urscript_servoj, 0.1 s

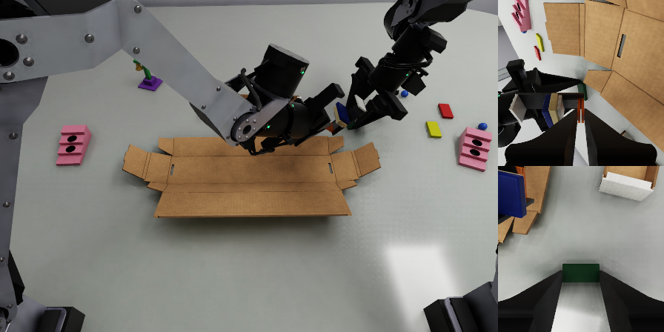R joints 0 131 90 -52 -24 79, 400 -215 15, -6 41 -91, 98 18 1, 41. L joints -50 123 64 25 5 -66, 331 -136 64, 46 -70 -55, 1 62 -79, 7. Camera -88 8 471, 62 -1 -78, -2 -100 0
servoj([0.0027, 2.2923, 1.5629, -0.9155, -0.4213, 1.3788]) # right
rq_move(137) # right
servoj([-0.8774, 2.1413, 1.1195, 0.4410, 0.0791, -1.1497]) # left
rq_move(236) # left

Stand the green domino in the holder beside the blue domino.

servoj([-0.0205, 2.2416, 1.5870, -1.0114, -0.4451, 1.3641]) # right
rq_move(167) # right
rq_move(255) # left
